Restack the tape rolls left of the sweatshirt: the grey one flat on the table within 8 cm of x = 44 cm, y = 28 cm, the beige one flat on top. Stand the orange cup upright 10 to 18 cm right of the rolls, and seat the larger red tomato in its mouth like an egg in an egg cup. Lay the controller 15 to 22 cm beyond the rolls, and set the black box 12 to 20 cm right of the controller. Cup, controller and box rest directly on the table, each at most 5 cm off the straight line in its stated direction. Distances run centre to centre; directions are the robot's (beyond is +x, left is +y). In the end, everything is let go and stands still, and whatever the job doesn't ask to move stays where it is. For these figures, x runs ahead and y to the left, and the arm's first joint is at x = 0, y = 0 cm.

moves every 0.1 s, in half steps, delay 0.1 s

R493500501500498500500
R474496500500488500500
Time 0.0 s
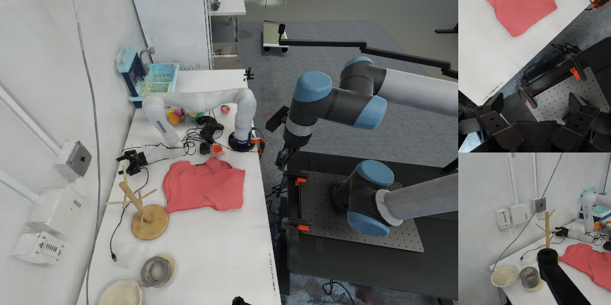C553 R553650356502600501565498576085

R444494500500476500500
R406494497500458500500
R365496494500442500500
R324506486498424501500
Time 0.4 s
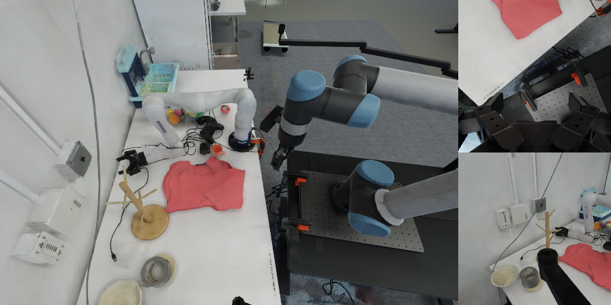C553 R547649356502600501558498581085

R288520473497410500500
R255542456497398500500
R303540459499418498500
R285564440500410500500
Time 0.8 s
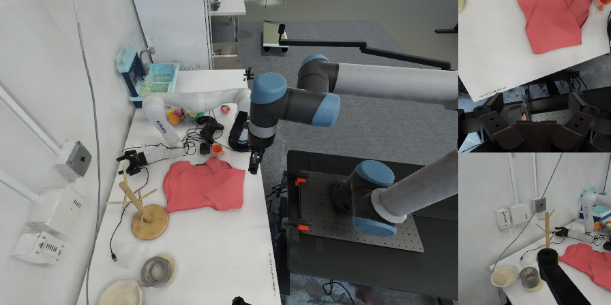C553 R524651353501600501527499596085

R272590417500404500500
R316580428500422500500
R297608403498412501500
R287640380497402500500
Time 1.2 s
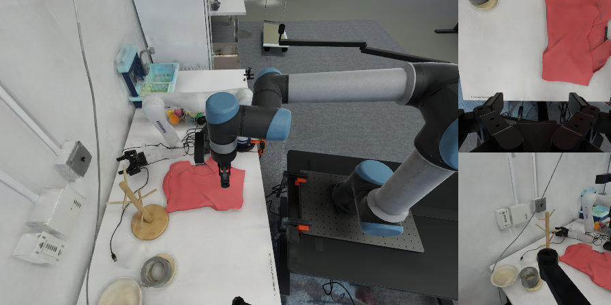C553 R501657347501600501495499600085

R330620397499420498500
R320652371499410498500
R323680349500406500500
R364650375500424500500
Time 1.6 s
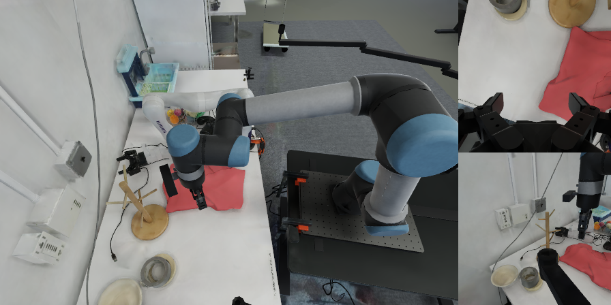C553 R475673333501600500456500590085

R364676355500418500500
R377694343500416500500
R407658372500434500500
R415674363500430500500
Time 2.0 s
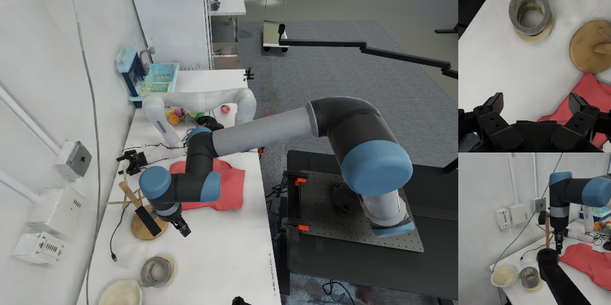C553 R458694316500600501428500570085

R428676363499432498500
R439676364499434498500
R452662377499442498500
R469628405500454500500
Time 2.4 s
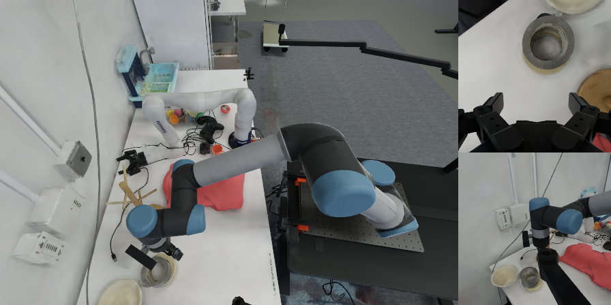C553 R448714300500600500412500547085

R482588435500470500500
R492554461500482500500
R498532478500492500500
R501518489
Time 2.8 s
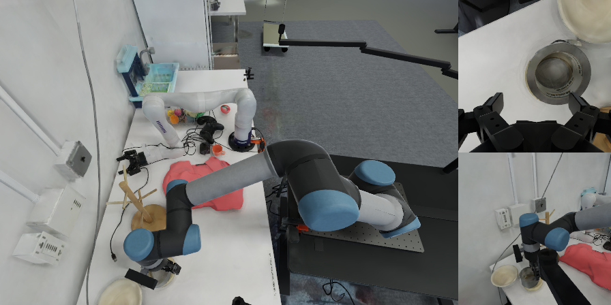C553 R445725291500600500406500533085

R501512494
R503508498
R502504499
hold
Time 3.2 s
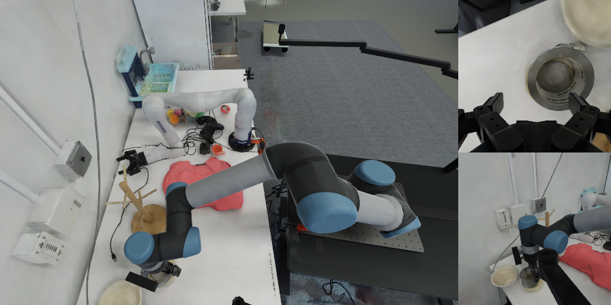C553 R445727290500600500405500532085

hold
hold
hold
R501508494500500500465
R502516486500500500465
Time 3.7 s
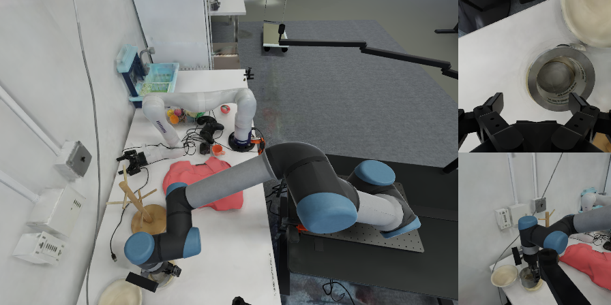C553 R445727290500600500405500532085

R500524477500500500465
R501530472
R499528473500500500478
R498534481500500500493
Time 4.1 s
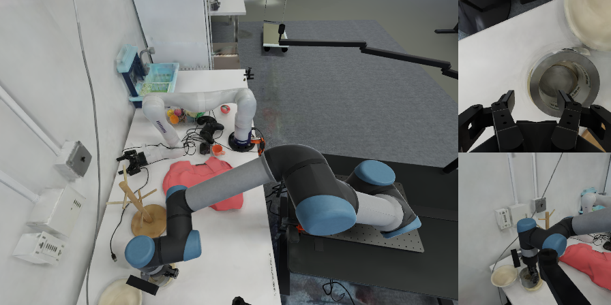C553 R445730288500600500405500532053

R497538487
R497542492
R498544497
R498538497
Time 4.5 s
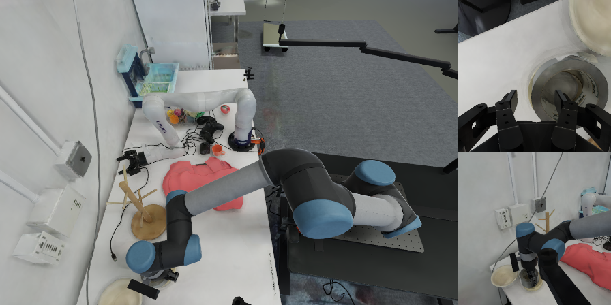C553 R445734286500600500405500532050

R499530498
R499522498
R500514500
R502510499500500500460
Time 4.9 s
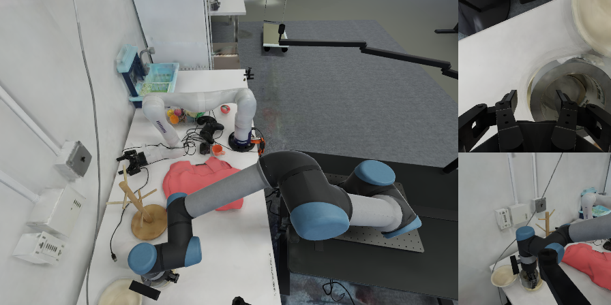C553 R445738286500600500405500532050

R502508499500500500460
R502506499500500500460
R502506499
R503504500500500500463
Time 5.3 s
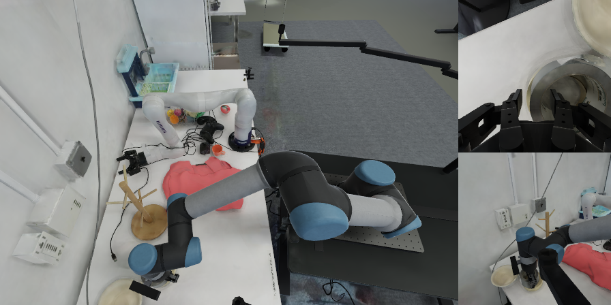C553 R445738286500600500405500532029

R501504502500500500479
R501482502500500500486
R503462500499500498486
R540436486499516498486
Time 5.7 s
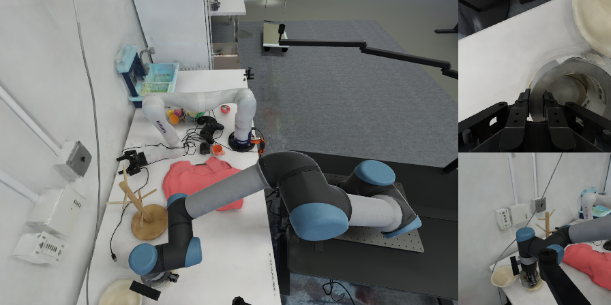C553 R445739286500600500405500532014

R576410474500532500490
R571420474500532500490
R558436480500526500490
R536458487500516500490
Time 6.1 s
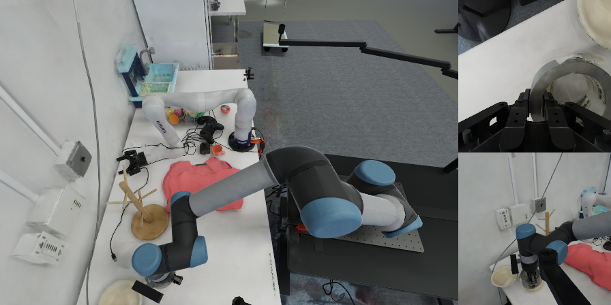C553 R451732283501600500409501541014

R518472494501508502490
R508480497
R502484499
R499486498
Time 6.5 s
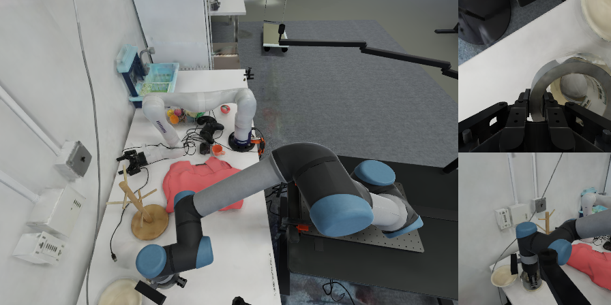C553 R455729282501600500411501545014

R497490500
R497496500
hold
hold
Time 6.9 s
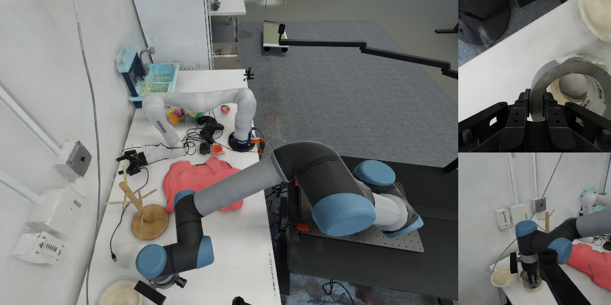C553 R455727282500600501411500545014

hold
hold
hold
hold
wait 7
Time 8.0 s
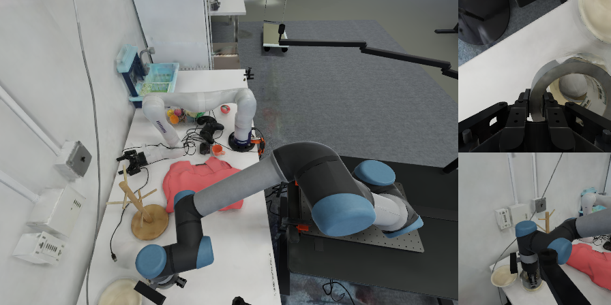C553 R455727282500600501411500545014

hold
R507500499500502500490
R523504494500508500490
R552512485498518501490
R587518475498528501490
R622524465498540501490
R657528461498548501490
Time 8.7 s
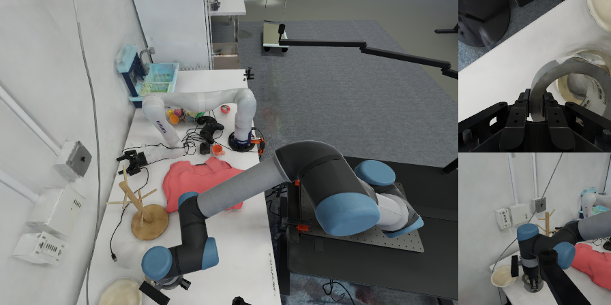C553 R460729281500600500414500551014

R688532462500556500490
R714534465500562500490
R733534473500564500490
R742532481501566502490
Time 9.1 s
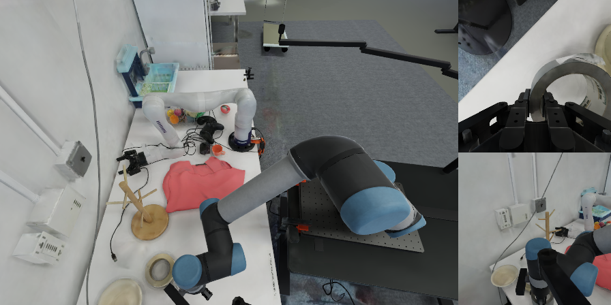C553 R481734276501600500427500569014

R742528491500564503490
R731524499500560503490
R711518507500554503490
R678512510498544501490
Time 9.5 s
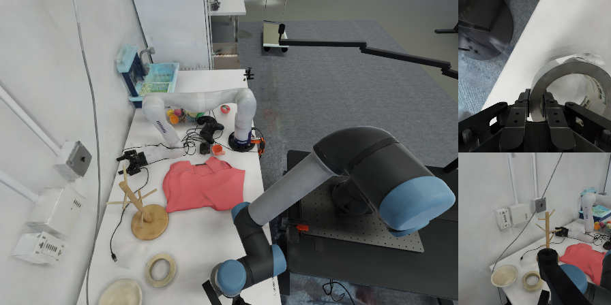C553 R509738275501600500448500585014

R633508510500532500490
R587502508500520500490
R551500503500512500490
R527498502
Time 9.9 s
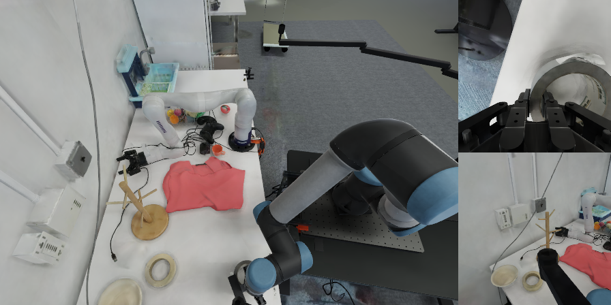C553 R527740276501600500462500592014

R513496500
R507496499
R504496499
R502496499
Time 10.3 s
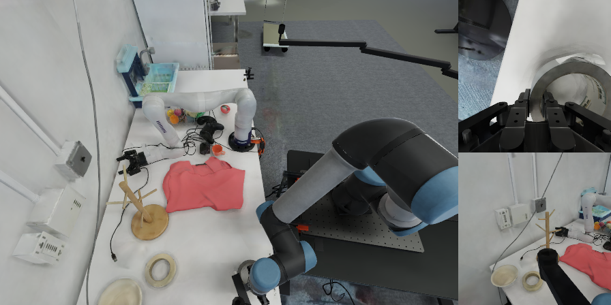C553 R529740276501600500464500593014

hold
hold
hold
hold
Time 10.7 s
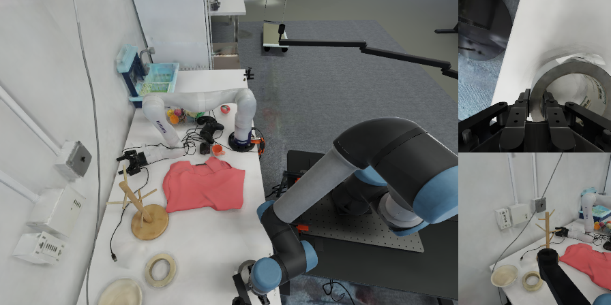C553 R529739276500600500464500593014

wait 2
R500512500
R500524500
R500530500
R501532502
R501530502
R501522502
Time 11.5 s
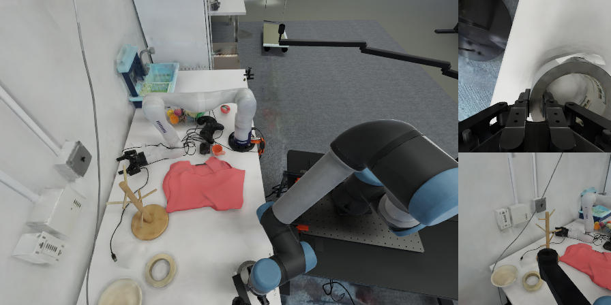C553 R529741276500600500464500593014

R501516502
R502512503500500500525
R502510503500500500525
R504508502500500500525
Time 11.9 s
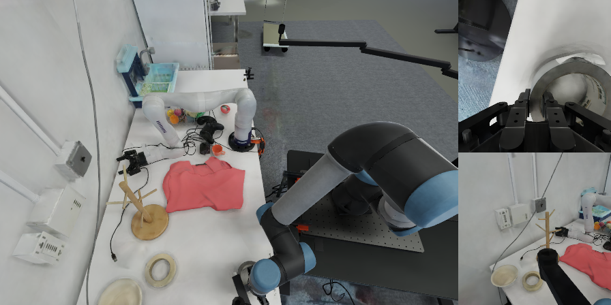C553 R529743276500600500463500593014

R503508500500500500525
R501482502502500499540
R501458502502500499540
R476416511502484499540
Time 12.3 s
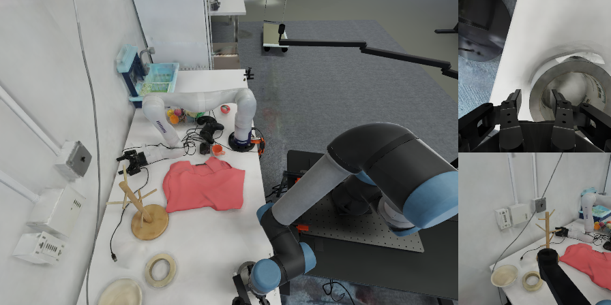C553 R529744276500600500463500593039

R449380520500466500540
R449394520498468501534
R458418515498474501518
R472446509498484501506
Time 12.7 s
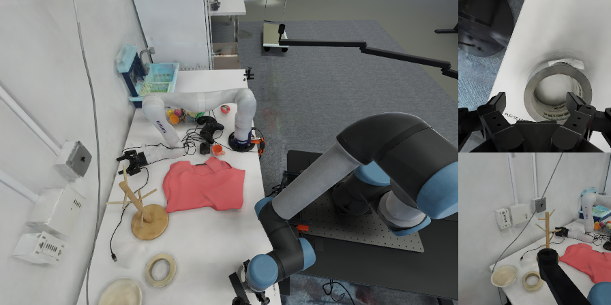C553 R526734278501600500455500589079

R482468504498492501506
R488480501
R493486501
R494490499
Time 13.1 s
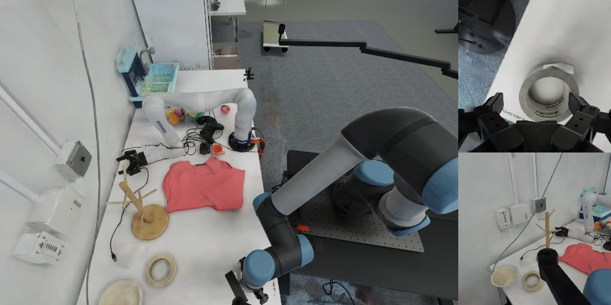C553 R523730279501600500450500587085

R496492498
R499496498
hold
hold
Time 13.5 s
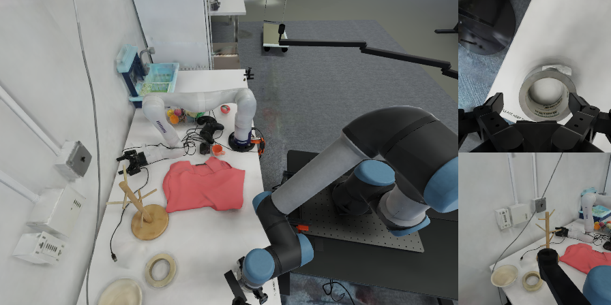C553 R523728279500600499450501587085

hold
hold
hold
hold
hold
hold
R503504500
R503504500
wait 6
R490500500500498500500
R465500497500494500500
R427502494500488500500
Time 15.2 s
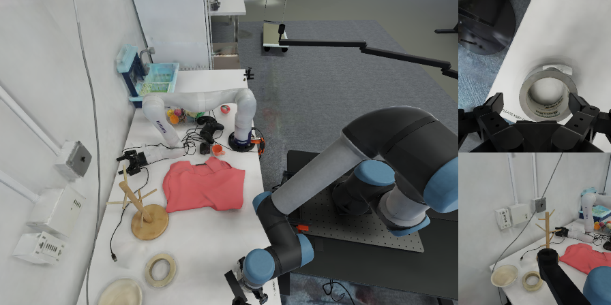C553 R523729278500600500450501587085

R381506494500482500500
R337510496501476502500
R299514500501470502500
R271520507501464502500
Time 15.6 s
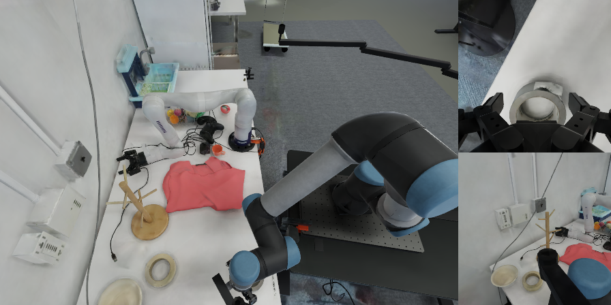C553 R511730278500600500444500583085

R255526514500462500500
R250532525500460500500
R255536534500458500500
R270538543500460500500
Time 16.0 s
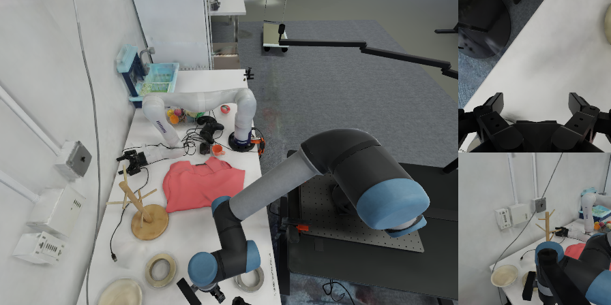C553 R483733279500600500432500573085

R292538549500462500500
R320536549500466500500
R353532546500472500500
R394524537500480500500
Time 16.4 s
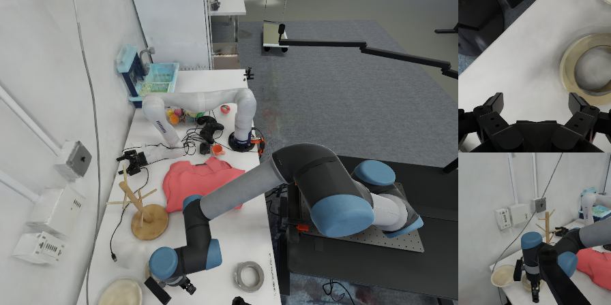C553 R458738283500600500421500561085

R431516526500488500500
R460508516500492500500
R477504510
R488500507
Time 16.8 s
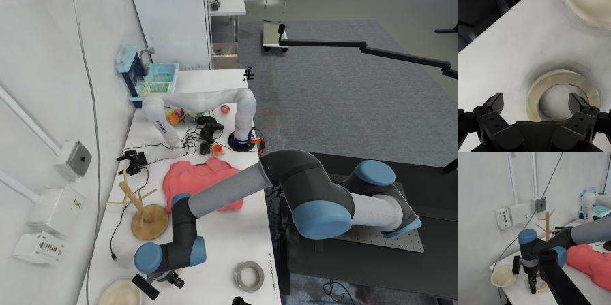C553 R448740287500600500417500555085

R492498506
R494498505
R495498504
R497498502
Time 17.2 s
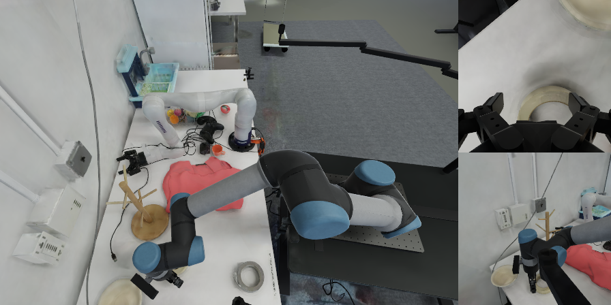C553 R447740287500600500416500555085

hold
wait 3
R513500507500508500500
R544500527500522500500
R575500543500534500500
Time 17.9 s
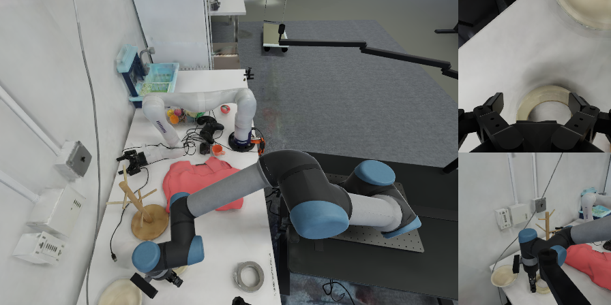C553 R447740288500600500417500556085

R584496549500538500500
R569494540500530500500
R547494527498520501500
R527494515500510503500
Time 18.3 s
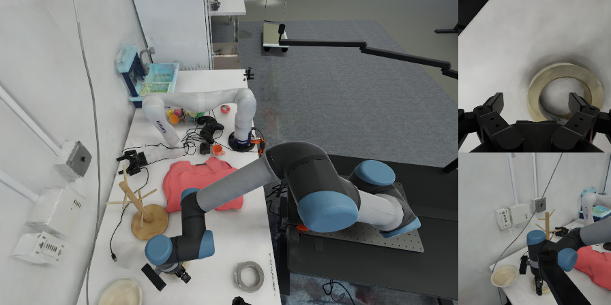C553 R456741293501600500425501566085

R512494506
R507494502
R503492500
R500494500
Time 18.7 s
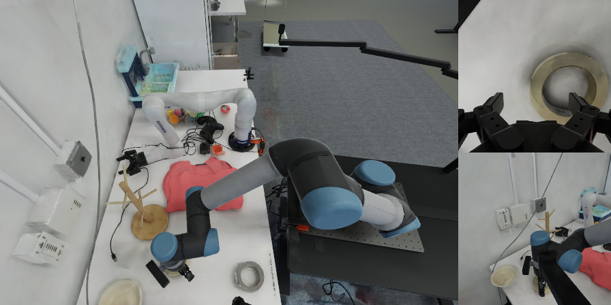C553 R458741294500600500427500569085

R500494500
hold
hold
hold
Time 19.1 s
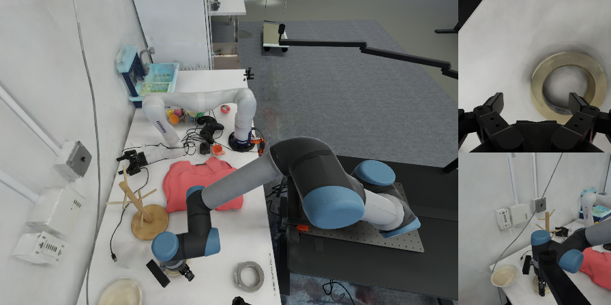C553 R458740294500600500427500569085

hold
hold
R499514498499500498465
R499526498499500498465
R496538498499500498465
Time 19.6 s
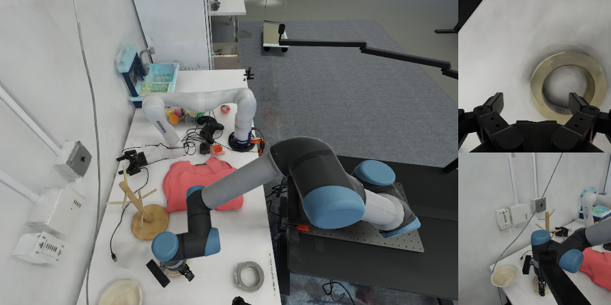C553 R458740294500600500427500569085

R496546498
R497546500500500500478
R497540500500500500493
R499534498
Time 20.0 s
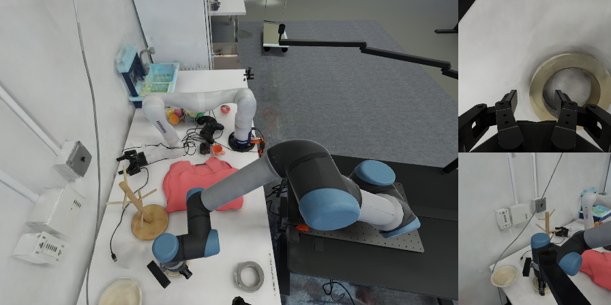C553 R458744294500600500427500569050

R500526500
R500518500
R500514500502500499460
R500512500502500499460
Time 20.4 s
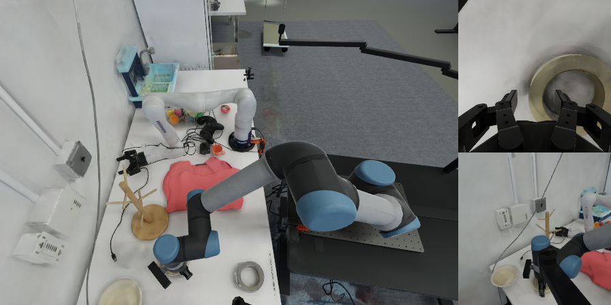C553 R458747294500600500427500569050

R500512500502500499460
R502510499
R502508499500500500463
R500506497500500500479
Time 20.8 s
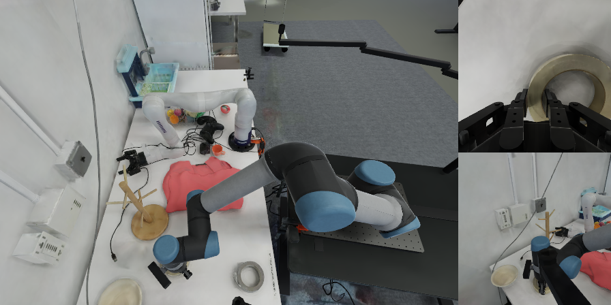C553 R457747294500600500427500569020

R502486499499500498481
R502466499499500498481
R529430485499518498481
R552396472500534500490
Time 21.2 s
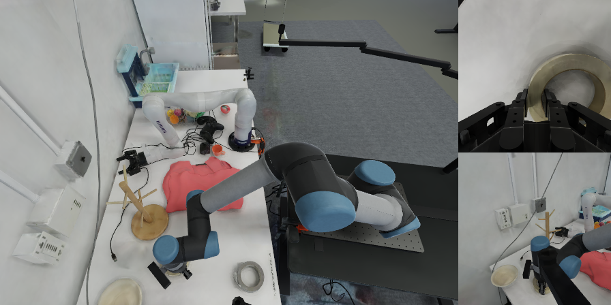C553 R458747294500600500427500569020

R549406472498534501490
R541426478498526501490
R526452485498516501490
R514472492498508501490
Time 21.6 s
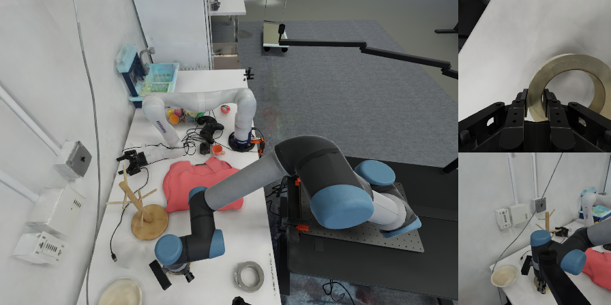C553 R463737291501600500436500577019

R509482495
R505488496
R503490498
R502494499
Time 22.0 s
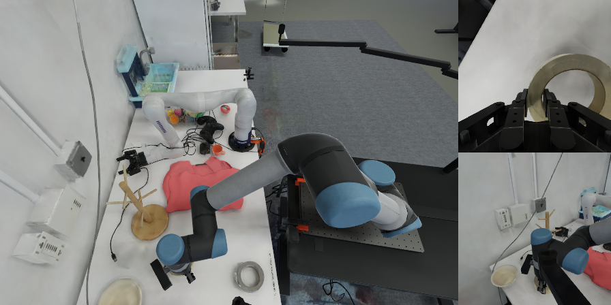C553 R464735291500600500438500579019

hold
hold
hold
hold
